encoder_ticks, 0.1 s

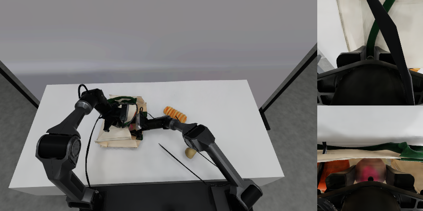R joints 31 164 -112 -73 -55 43, 374 197 54, 0 96 -27, -100 0 0, 57. L joints -7 103 -73 -15 66 105, 328 217 188, -3 -25 -97, 97 -25 4, 15. Camera -85 32 987, 54 -1 -84, -2 -100 0
2400,3909,776,1219,1423,2539,57,1968,3222,1215,1872,2800,3241,15

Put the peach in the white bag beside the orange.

2406,3916,773,1233,1430,2539,35,1968,3222,1215,1872,2800,3241,0
